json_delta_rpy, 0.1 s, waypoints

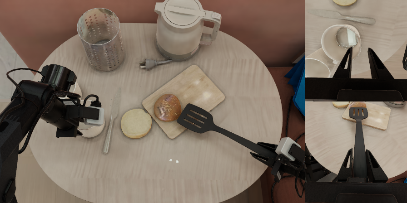R 266 -274 102, 46 72 -51, 85 -53 1, 25. L 322 209 115, 1 -24 -97, -100 2 -1, 34. Camera 73 9 1004, 34 0 -94, 1 -100 0

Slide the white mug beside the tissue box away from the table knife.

{"right": {"position": {"x": -0.8, "y": 0.6, "z": 0.8}, "rotation": {"roll": 0.1, "pitch": 0.2, "yaw": 0.2}, "grip": 0.00}, "left": {"position": {"x": -1.0, "y": -2.9, "z": -15.3}, "rotation": {"roll": 0.1, "pitch": 0.7, "yaw": 0.5}, "grip": 0.33}}
